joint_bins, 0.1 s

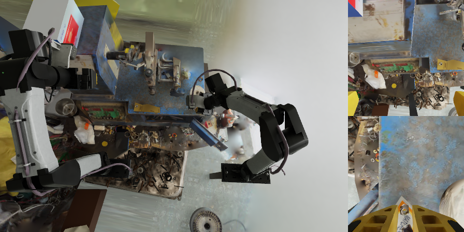R joints 27 101 56 -27 -21 -63, 292 -93 291, 9 45 -89, 99 3 12, 12. L joints 12 76 98 -85 8 11, 272 347 573, 48 -3 -88, -2 -100 2, 94. Camera -39 12 1132, 32 1 -95, 4 -100 1

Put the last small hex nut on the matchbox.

128 128 128 128 128 128 60 128 128 128 128 128 128 255
